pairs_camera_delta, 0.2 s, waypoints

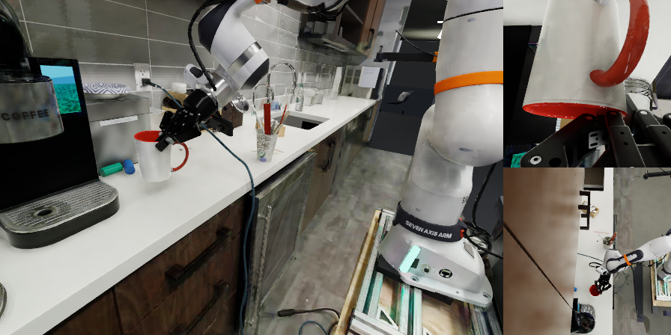R -219 -56 582, -63 73 -28, 73 42 -54, 10. Camera 554, 9 -91 -40

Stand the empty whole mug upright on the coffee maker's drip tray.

position x=-10 y=+0 z=-40 rotation rx=-0.4 ry=-8.2 rz=-4.6 grip=-10
